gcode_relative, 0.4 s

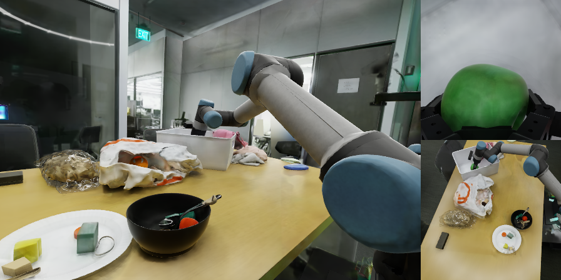R 859 -316 41, 30 -3 -95, -9 -100 0, 72. Camera 103 481 271, 62 -77 -13, -77 -63 7

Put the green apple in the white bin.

G91 G1 X-0.2 Y0.2 Z0.3 A0.0 B0.0 C0.0 S38.2
